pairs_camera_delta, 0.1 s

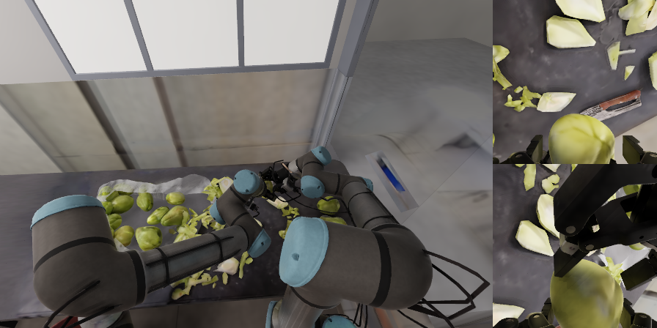R 88 103 981, -61 43 66, -73 -63 -27, 71. L 72 119 950, 24 21 95, -82 -49 31, 87. Camera 974, -1 -70 -71

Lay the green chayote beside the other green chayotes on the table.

R: position x=+6 y=-5 z=-6 rotation rx=+0.1 ry=+0.0 rz=+0.0 grip=-40 | L: position x=-5 y=-2 z=-15 rotation rx=+0.0 ry=-0.2 rz=+0.1 grip=+1
